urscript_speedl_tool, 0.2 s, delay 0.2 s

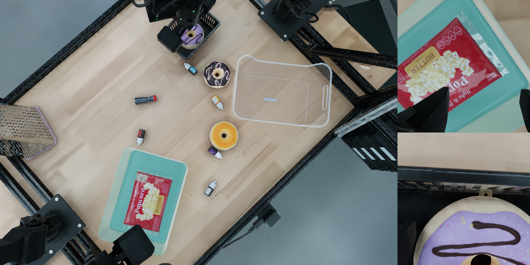R -36 668 366, -12 98 14, 62 -3 78, 79. L -166 526 -216, 9 100 -2, -80 6 -60, 41. Camera 699, 1 100 8, 100 -1 0

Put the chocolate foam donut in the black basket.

speedl(in_tool([0.010, 0.001, -0.055, 0.00, 0.00, 0.00]), a=5) # right
rq_move(0) # right
speedl(in_tool([0.000, 0.000, 0.000, 0.00, 0.00, 0.00]), a=5) # left
rq_move(122) # left
